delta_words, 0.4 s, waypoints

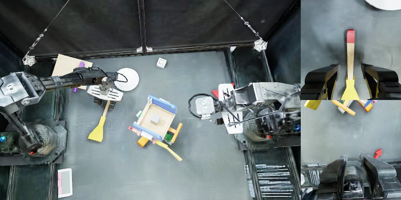R 212 707 177, -20 98 -2, -8 0 100, 24. L -216 965 292, -6 97 -25, 97 0 -24, 40. Camera 981, -1 95 32, 100 1 0

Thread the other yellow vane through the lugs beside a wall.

R tipaway 0 open 1 L down 6 tipaway 0 open 1
